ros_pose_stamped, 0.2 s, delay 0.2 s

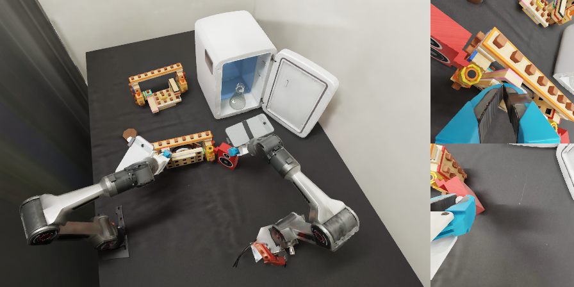R 299 -151 145, 50 20 -84, 37 -93 1, 17. L 279 117 146, 64 -3 -77, 60 -60 52, 0. Camera -191 -45 1030, 51 -3 -86, -3 -100 1
right_pose: {position: {x: 0.2985, y: -0.1506, z: 0.1454}, orientation: {x: -0.942, y: -0.183, z: -0.276, w: 0.051}}
right_gripper: {position: 0.0170}
left_pose: {position: {x: 0.2785, y: 0.1169, z: 0.1455}, orientation: {x: 0.845, y: 0.414, z: 0.296, w: 0.164}}
left_gripper: {position: 0.0000}

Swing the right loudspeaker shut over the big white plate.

right_pose: {position: {x: 0.2421, y: -0.1142, z: 0.1456}, orientation: {x: -0.907, y: -0.318, z: -0.262, w: 0.088}}
right_gripper: {position: 0.0000}
left_gripper: {position: 0.0005}
